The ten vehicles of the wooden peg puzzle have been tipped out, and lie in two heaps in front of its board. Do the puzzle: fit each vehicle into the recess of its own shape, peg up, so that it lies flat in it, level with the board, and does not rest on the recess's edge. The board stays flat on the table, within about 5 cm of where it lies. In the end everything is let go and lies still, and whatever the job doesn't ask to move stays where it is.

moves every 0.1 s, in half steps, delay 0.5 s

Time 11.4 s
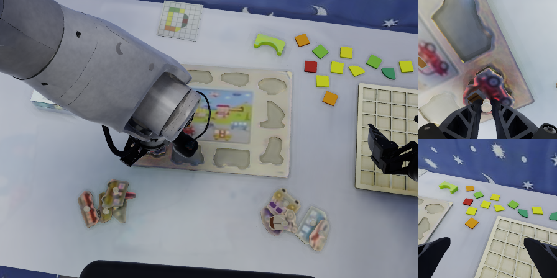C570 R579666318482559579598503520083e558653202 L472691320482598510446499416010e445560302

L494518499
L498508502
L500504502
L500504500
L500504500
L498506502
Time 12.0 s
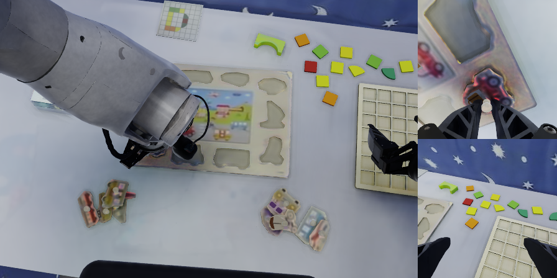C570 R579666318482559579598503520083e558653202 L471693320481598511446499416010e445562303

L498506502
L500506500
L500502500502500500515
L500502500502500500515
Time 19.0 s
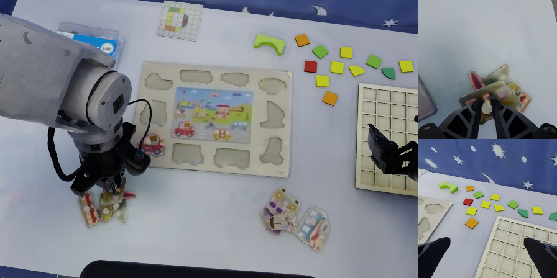C570 R579666318482559579598503520083e558653202 L458687296496595470457472414010e425558297

L527500519509466507491e489524505
L528500517509464507491
L529502519509464507491
L526502517507466505491
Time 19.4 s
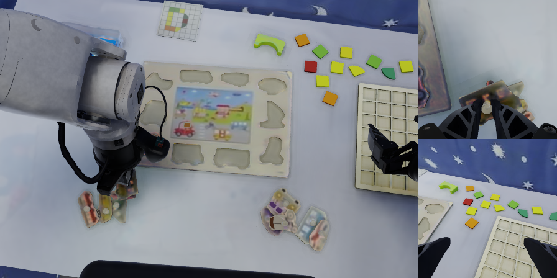C570 R579666318482559579598503520083e558653202 L464687299497597475483475405010e425559297

L527502519507466505491e525498509
L527502519509464505491e535488508
L525500523511466507491
L523500521509466505491
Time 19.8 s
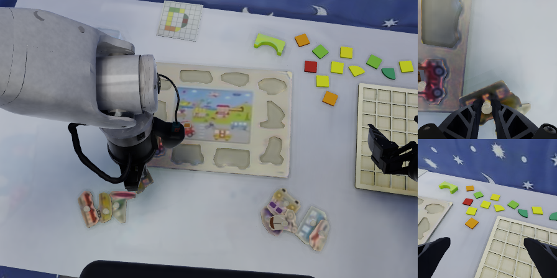C570 R579666318482559579598503520083e558653202 L470686303497598480510480402010e424563299

L529500519508466503491
L526502517508464503491e537492505
L527502519508464503491e539492505
L521502524509466505491
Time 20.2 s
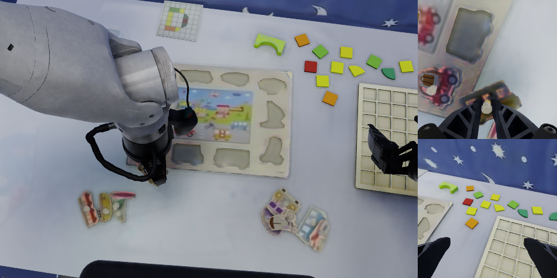C570 R579666318482559579598503520083e558653202 L475687305498599484537486408010e428564300

L525504521508466503491
L529504519508464503491
L526504517506466503491
L516502512504480501491
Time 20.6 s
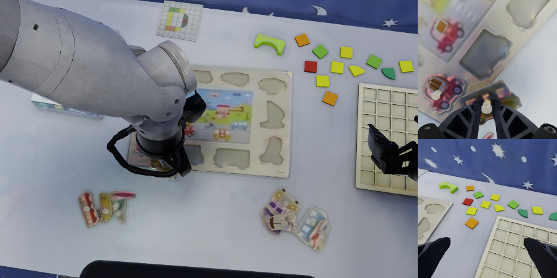C570 R579666318482559579598503520083e558653202 L481687308499599489560491421010e433563301

L513504510504484500491e495516505
L515506510504480500491e493522507
L517506510504480500491
L511502509502486500491
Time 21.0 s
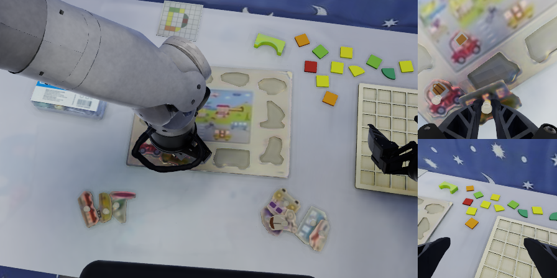C570 R579666318482559579598503520083e558653202 L486687312499600494580497439010e439563302

L506506503
L502512502e487528506
L502516500e483534508
L502512502
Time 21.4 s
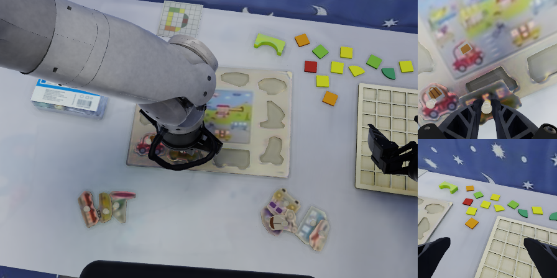C570 R579666318482559579598503520083e558653202 L489688314500600497588499452010e439565303

L502506502
hold
hold
hold
